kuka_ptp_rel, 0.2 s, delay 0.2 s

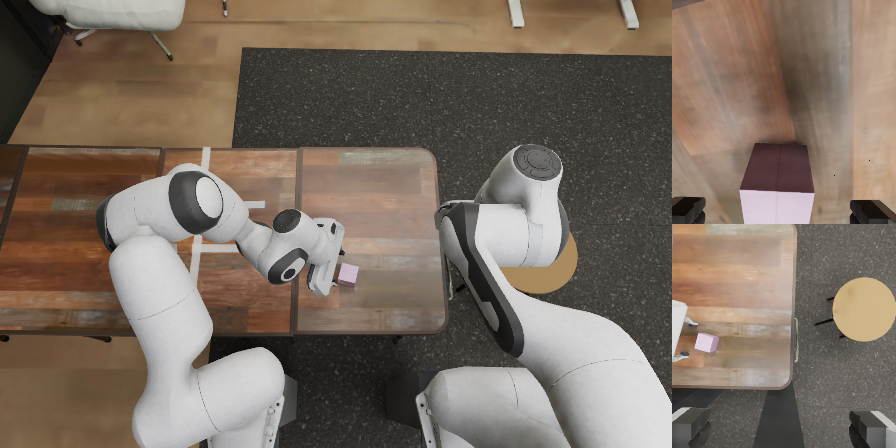R joints -1 -39 1 -159 0 120 44, 325 -251 444, 0 -1 -100, 2 -100 1, 78. L joints 24 55 -29 -141 48 182 -76, 346 32 73, -14 -43 -89, 97 -23 -4, 78. Camera 0 50 1314, 36 -1 -93, 1 -100 1

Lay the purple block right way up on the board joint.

L: PTP_REL {A1 0.08, A2 0.03, A3 -0.19, A4 0.05, A5 0.00, A6 -0.23, A7 0.07}
L: GRIP(77.8)
